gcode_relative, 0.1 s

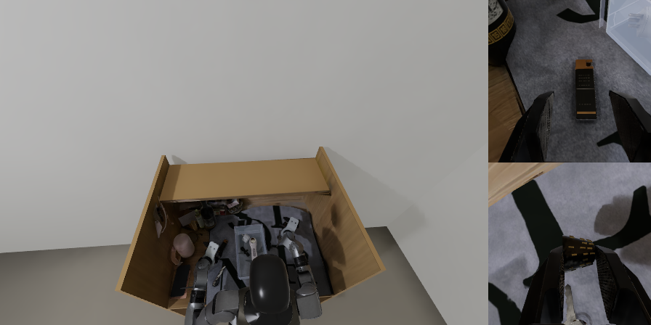R 404 -159 61, 77 -14 -62, -37 -89 -26, 22. L 268 223 71, 75 -30 -59, -42 -90 -7, 46. Camera -93 65 1111, 69 2 -72, 1 -100 -2

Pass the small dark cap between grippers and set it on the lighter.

T1 G91 G1 X-2.0 Y10.3 Z0.7 A1.7 B0.7 C3.1 S0.0
T2 G91 G1 X1.6 Y-7.4 Z7.9 A-0.6 B-2.1 C-2.8 S46.6
